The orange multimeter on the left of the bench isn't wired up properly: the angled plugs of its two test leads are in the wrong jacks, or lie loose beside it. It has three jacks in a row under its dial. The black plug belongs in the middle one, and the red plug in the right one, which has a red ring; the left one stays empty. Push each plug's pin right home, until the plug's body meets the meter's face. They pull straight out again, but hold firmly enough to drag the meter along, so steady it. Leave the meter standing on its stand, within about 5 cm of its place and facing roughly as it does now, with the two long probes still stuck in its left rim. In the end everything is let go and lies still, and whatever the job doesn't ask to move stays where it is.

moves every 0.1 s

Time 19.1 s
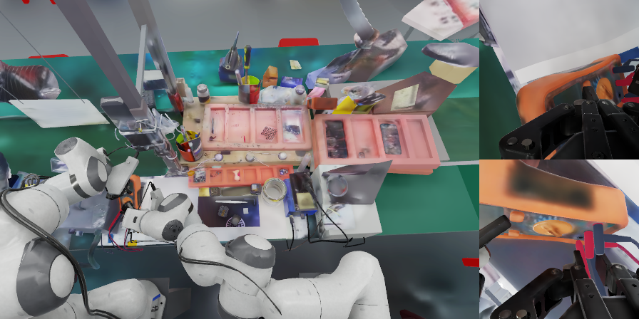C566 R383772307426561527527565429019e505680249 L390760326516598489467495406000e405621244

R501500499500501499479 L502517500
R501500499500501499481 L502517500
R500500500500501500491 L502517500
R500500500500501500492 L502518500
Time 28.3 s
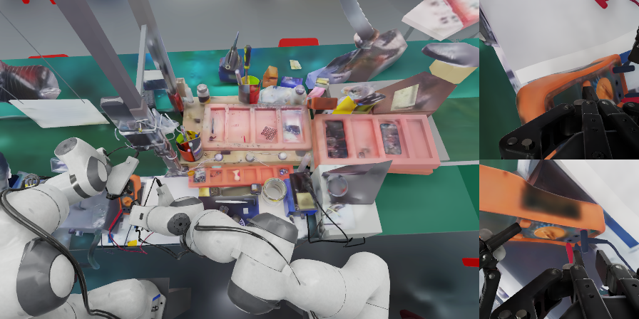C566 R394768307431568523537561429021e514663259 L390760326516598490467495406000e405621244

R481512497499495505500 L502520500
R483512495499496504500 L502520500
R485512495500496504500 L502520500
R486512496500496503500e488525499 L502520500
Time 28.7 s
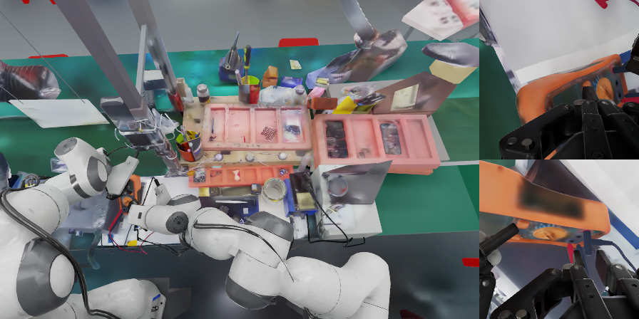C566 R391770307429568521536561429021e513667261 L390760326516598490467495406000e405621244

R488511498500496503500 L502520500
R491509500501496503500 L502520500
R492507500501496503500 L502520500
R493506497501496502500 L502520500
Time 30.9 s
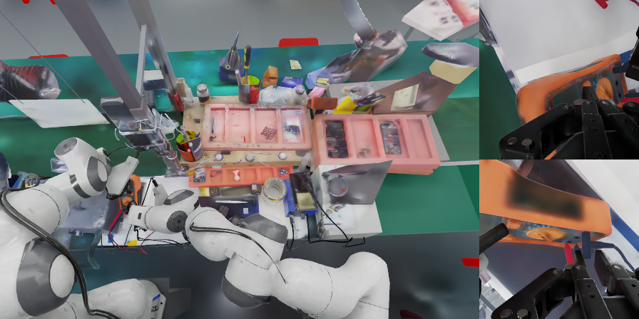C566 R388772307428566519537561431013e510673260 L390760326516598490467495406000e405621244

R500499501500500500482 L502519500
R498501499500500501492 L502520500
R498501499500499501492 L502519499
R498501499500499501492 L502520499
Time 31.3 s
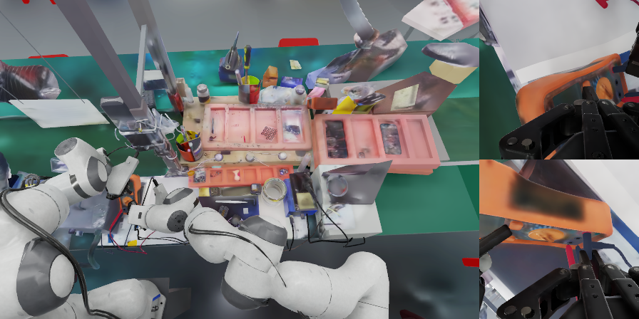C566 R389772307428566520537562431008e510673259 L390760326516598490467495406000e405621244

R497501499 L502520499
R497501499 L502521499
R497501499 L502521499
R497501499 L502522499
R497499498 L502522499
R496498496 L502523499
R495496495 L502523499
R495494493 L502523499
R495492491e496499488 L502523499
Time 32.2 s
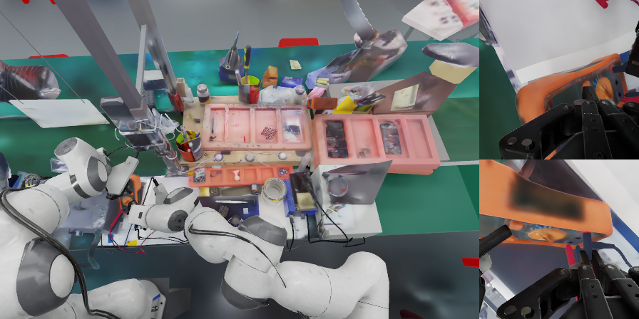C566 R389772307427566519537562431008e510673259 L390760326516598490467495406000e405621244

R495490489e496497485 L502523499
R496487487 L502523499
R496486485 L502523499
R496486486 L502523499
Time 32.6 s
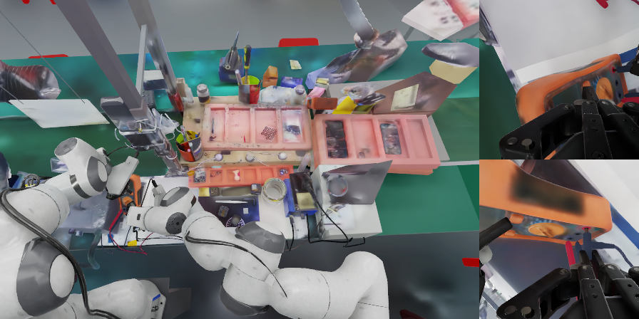C566 R388771306428566520537562431008e509673256 L390760326516598490467495406000e405621244

R497486486 L502522499
R498487489 L502522499
R499489494 L502523499
R498491500 L502523498
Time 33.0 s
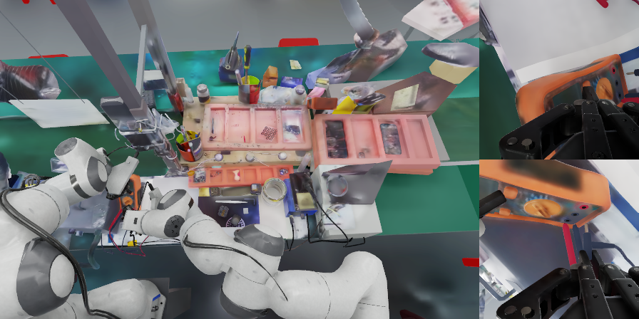C566 R386769301426565518538562431008e508673254 L390760326516598490467496406000e405621244

R496493503e502498504 L502523498
R497495505e501499504 L502523498
R496498509500503499492 L502523498
R495501513501503499492 L502523498
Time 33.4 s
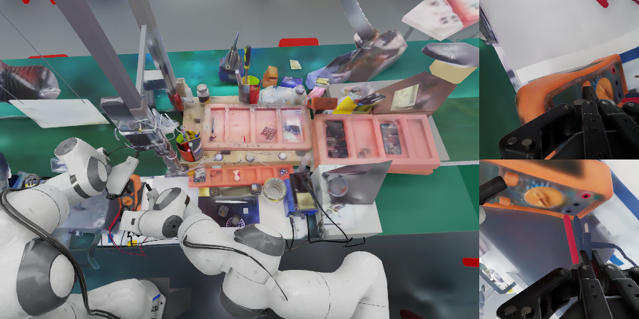C566 R384767300426565517538561431008e508673255 L390760326516598490467496406000e405621244

R495504514501503499492 L502523498
R496506514 L502523498
R497506515 L502523498
R498505514 L502523498
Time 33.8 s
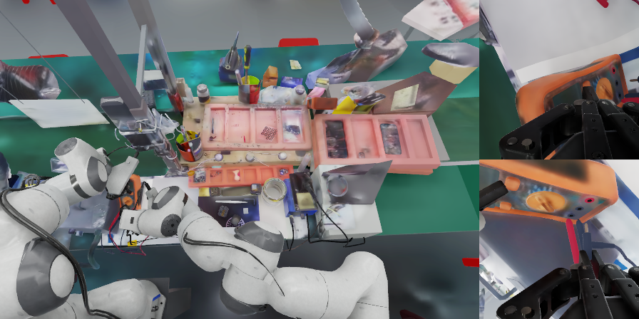C566 R383769301426565517538561431008e508675256 L390760326516598490467496406000e405621244

R499504513e498509504 L502523498
R499502511e498508501 L502523498
R499501510 L502523498
R499499506 L502523498
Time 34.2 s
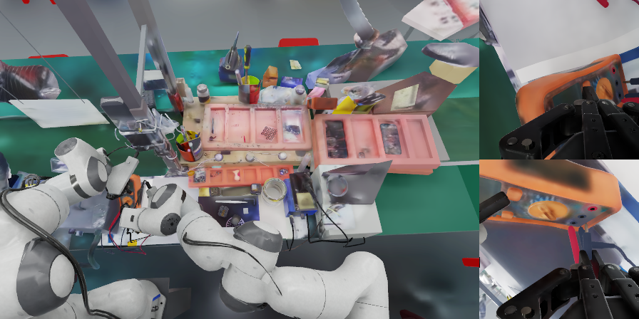C566 R383770303427566518538561430008e508677257 L390760326516598490467496406000e405621244

R500499505 L502523498
R501499505 L502523498
R501499505 L502523498
R502499505 L502523498
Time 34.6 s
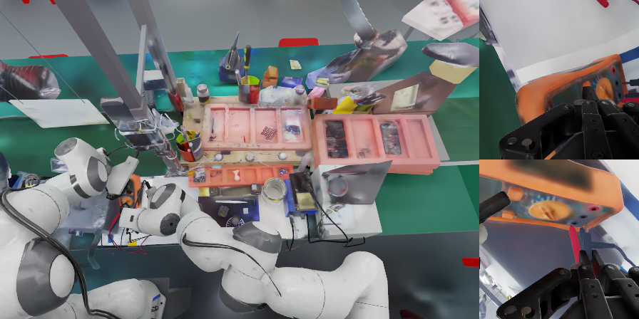C566 R383770304427566519537561431008e507678257 L390760326516598490467496406000e405621244

R501499504 L502524498
R501499502 L502524498
L502523498
L502523498
L502523498
R501499502 L502523498
R502499502 L502523498
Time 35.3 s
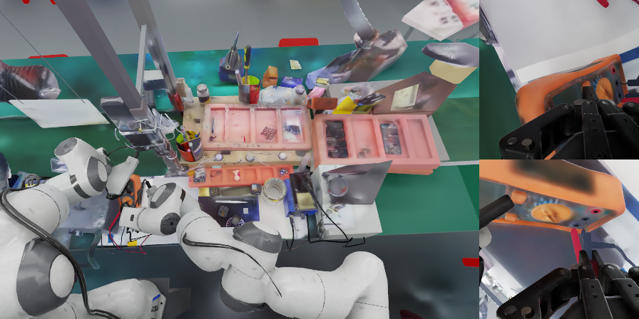C566 R383770305427566519537562431008e508678257 L390760326516598490467496406000e405621244

R502499502 L502523498
R502498501 L502523498
R501499500 L502523498
L502523498
R501500500 L502523498
L502523498
R501500501 L502522498
R501501501 L502522499
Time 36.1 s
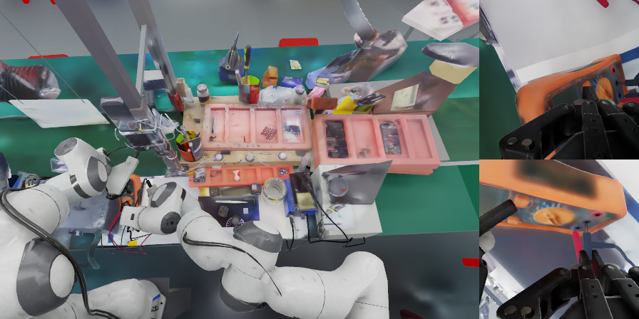C566 R383770305427566520537562430008e508678257 L390760326516598490467496406000e405621244

L502522499
R501502500 L502522499
R500502500 L502522499
R500502500 L502522499
R500502500 L502522499
R500502500 L502522499
R500502500 L502522499
R500502500 L502522499
R500502500 L502522499
R500502500 L502522499
R500502500 L502522498
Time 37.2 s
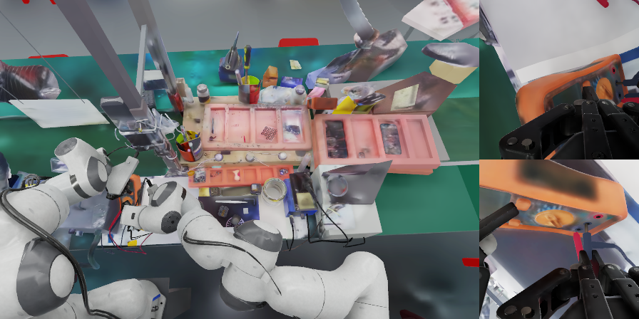C566 R383770306427566519537561430008e508678258 L390760326516598490467496406000e405621244

R500502500 L502522499
R500502500 L502522498
R500502500 L502522498
R500502500 L502522499
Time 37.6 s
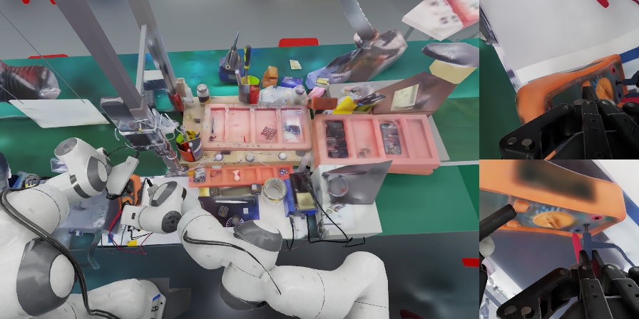C566 R384770306427566519537561430008e508678258 L390760326516598490467496406000e405621244

L502522499
L502522499
R500497500 L502522499
R500497500 L502522499
R500497500 L502522499
R500497500 L502522499
R500497500 L502522499
R500497500 L502522499
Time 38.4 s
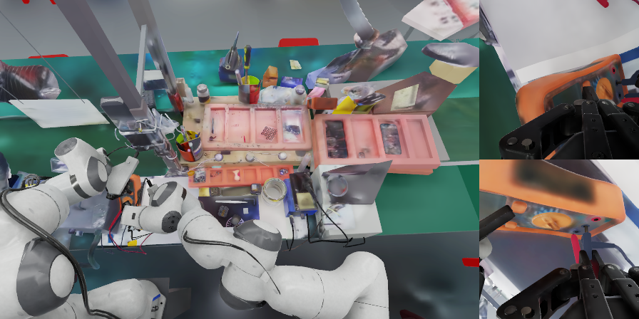C566 R383771306427566519537562431008e508679258 L390760326516598490467496406000e405621244

R500498500 L502522499
R500498500 L502522499
L502522499
L502522499
R502499501 L502522499
R504502502 L502522499
R505505505 L502522499
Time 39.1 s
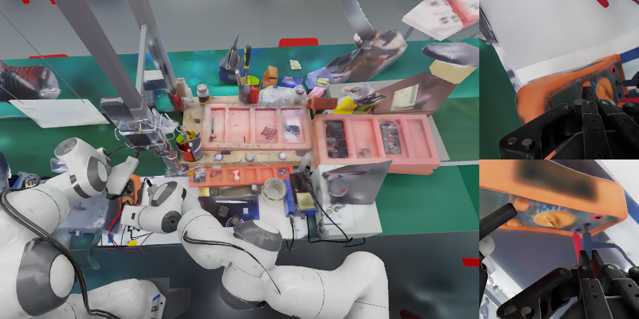C566 R383770306427565519537562431008e508678258 L390760326516598490467496406000e405621244

R506509509 L502522499
R507511511 L502522499
R507515514 L502522499
R508518517 L502521499
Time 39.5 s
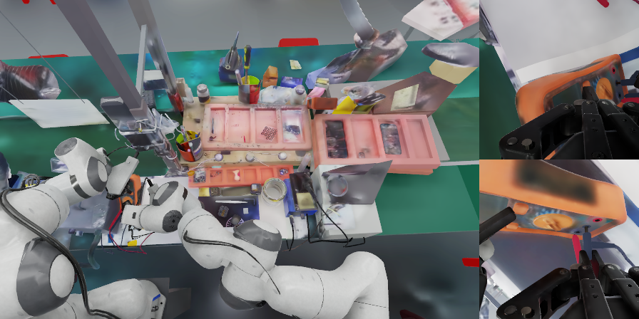C566 R384771307427565519537562430008e508679258 L390761326516598490467496406000e405621244

R507518517 L502522498
R506517516 L502522498
R506518517 L502523498
R506519518 L502524498
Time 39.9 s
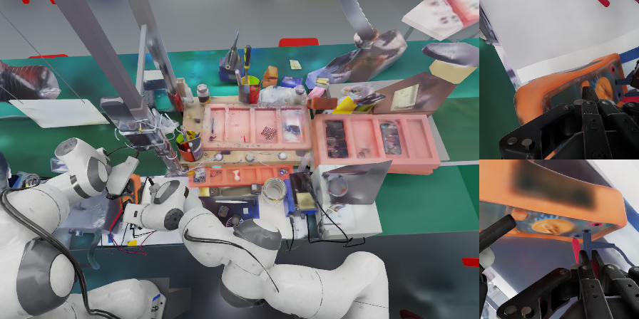C566 R384772307426565518537561430008e508680259 L390761327516598490467496406000e405621244

R507519518 L502524497
R507519518 L502525497
R507519518 L502525497
R507518518 L502525497
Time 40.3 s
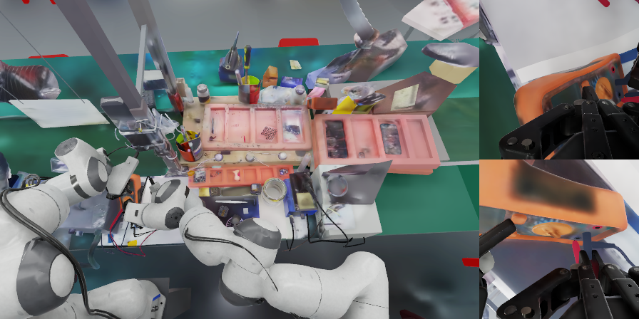C566 R384772308426565517537561430008e507681260 L390761327516598490467496406000e405621244

R508519518 L502525497
R508520519 L502525497
R508520519502502498492 L502525497
R500500500500500500492 L502526497
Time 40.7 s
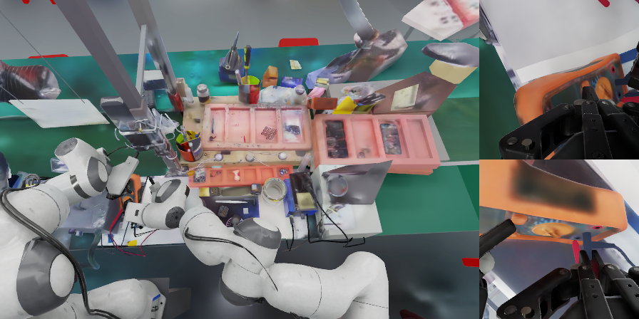C566 R384772308426565517537561430008e507681260 L390761327516598490467496406000e405621244

L502526497
L502526497
L502526497
L502526497
L502525497
L502525497
L502525497
L502525497
L502525497
L502525497
L502525497
R500500500500500500514 L502525497
R500500499500500500513 L502525497
R500499499500500500513 L502525497
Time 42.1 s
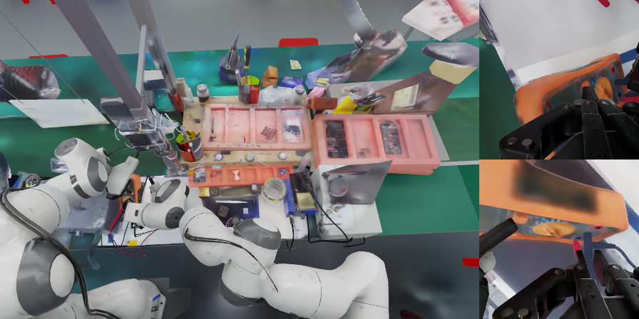C566 R384772308426565517537562431018e507681259 L390761327516598490467496406000e405621244

L502525497
R502496495 L502525497
R504491492 L502525497
R510485489499502501500 L502525497
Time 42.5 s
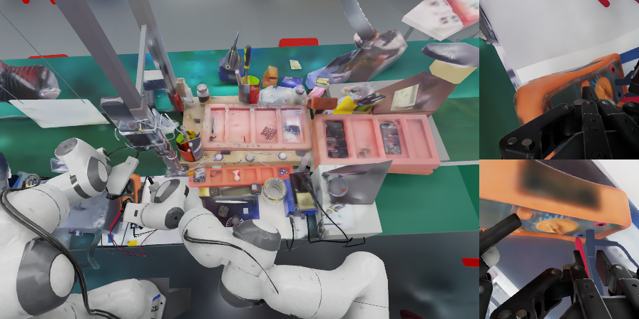C566 R384770308425564518537562431021e507680257 L390761327516598490467496406000e405621244

R516481486500504502500 L502524497
R529483486501509499500 L502524497
R540488485502513496500 L502524497
R552498486500516490506 L502524497
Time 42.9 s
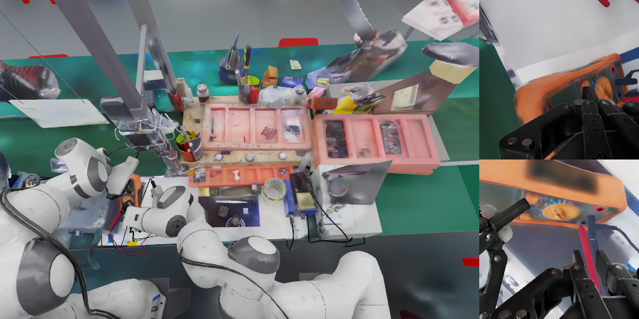C566 R387765305426562524531564429021e507674247 L390761327516598490467496406000e405621244

R559507488499519485506e521442467 L502524497
R559513493497521481505e529439492 L502524497
R556516494494521480500 L502523498
R546515491491518480500 L502523498
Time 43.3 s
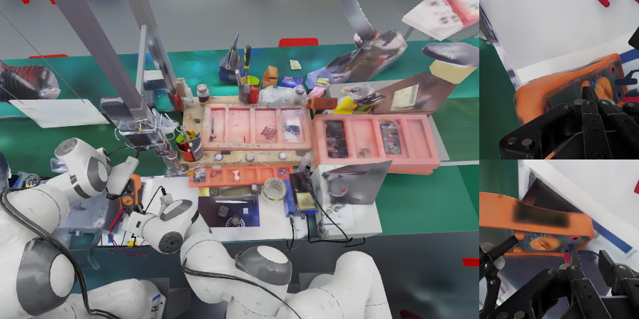C566 R400768305443573538523559423026e512662242 L390761327516598490467496406000e405621244

R536511491488516480500 L502523498
R528508493487515481500e524473526 L502523498
R522508494486514482500 L502523498
R520512491486514481500 L502523498
